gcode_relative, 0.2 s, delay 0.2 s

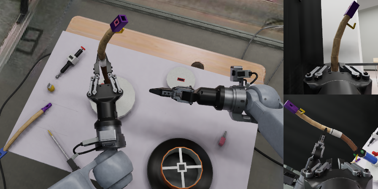R 479 104 232, -19 98 -3, 51 8 -86, 16. L 501 256 300, 89 42 18, 43 -90 -6, 20. Camera 156 30 983, 37 12 -92, 32 -95 0

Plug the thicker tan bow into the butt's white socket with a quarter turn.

T1 G91 G1 X0.0 Y0.0 Z0.0 A0.0 B0.0 C0.0 S16.7
T2 G91 G1 X0.0 Y1.1 Z0.7 A0.1 B0.0 C-0.2 S0.0
